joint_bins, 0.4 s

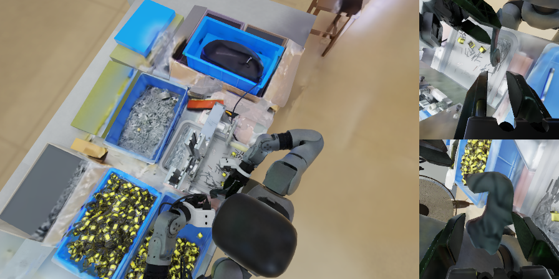R joints 15 -62 -1 -47 104 47 12, 97 -43 119, 14 91 -39, 29 -42 -86, 57. L joints -104 76 -86 -33 -35 -10 -60, 150 20 170, -31 -53 -79, -45 81 -38, 22. Camera 146 -6 853, 13 -23 -96, -86 -50 0

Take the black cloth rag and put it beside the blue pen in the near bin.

128 128 128 128 128 128 128 155 141 128 126 119 150 120 150 125
